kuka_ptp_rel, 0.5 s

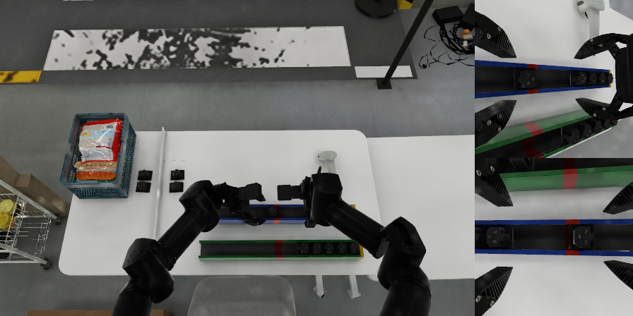R joints -56 -35 80 -73 9 40 62, 486 -243 61, 0 0 -100, 100 -4 0, 94. L joints -48 7 -62 -46 -1 10 -52, 493 -86 72, 1 -62 -79, -100 5 -5, 71. Camera 70 6 1362, 45 0 -90, -4 -100 -1

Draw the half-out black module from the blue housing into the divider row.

R: PTP_REL {A1 0.85, A2 -0.92, A3 -0.35, A4 2.97, A5 -0.26, A6 -4.13, A7 -1.15}
R: GRIP(93.6)
L: PTP_REL {A1 -0.31, A2 -2.80, A3 -0.28, A4 2.27, A5 -0.16, A6 0.35, A7 1.58}
L: GRIP(72.0)
